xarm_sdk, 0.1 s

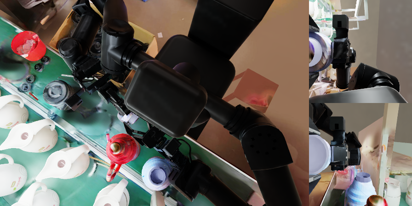R 136 -111 477, 20 96 -17, 8 -18 -98, 64. L 136 -93 474, -16 -97 18, -98 14 -10, 64. Camera 192 37 1076, -22 -15 -96, -56 83 0
right.set_servo_cartesian([135.6, -111.0, 476.7, -99.6, -6.3, -10.9])
right.set_gripper_position(509)
left.set_servo_cartesian([135.6, -92.6, 473.9, -28.3, -77.9, 109.6])
left.set_gripper_position(512)

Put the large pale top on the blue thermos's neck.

right.set_servo_cartesian([135.7, -111.0, 476.6, -99.6, -6.3, -10.9])
right.set_gripper_position(246)
left.set_servo_cartesian([135.6, -92.6, 473.9, -28.5, -77.9, 109.7])
left.set_gripper_position(188)
